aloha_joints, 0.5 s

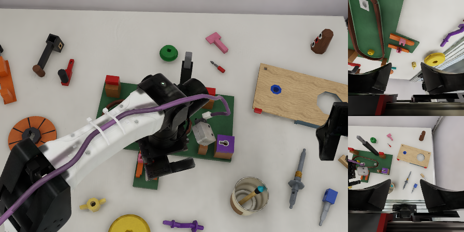R joints 0 51 75 -58 0 0, 239 -307 306, 83 0 -56, 0 -100 0, 91. L joints -47 119 105 -77 -1 26, 262 50 101, -1 1 -100, -96 -30 0, 91. Camera -12 22 863, 44 -4 -90, -1 -100 4
[-0.822, 2.074, 1.837, -1.348, -0.009, 0.448, 1.00, 0.005, 0.883, 1.304, -1.008, 0.006, -0.004, 1.00]

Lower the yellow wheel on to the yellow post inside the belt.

[-0.943, 1.842, 1.523, -1.260, -0.003, -0.002, 1.00, 0.005, 0.883, 1.304, -1.008, 0.006, -0.004, 1.00]
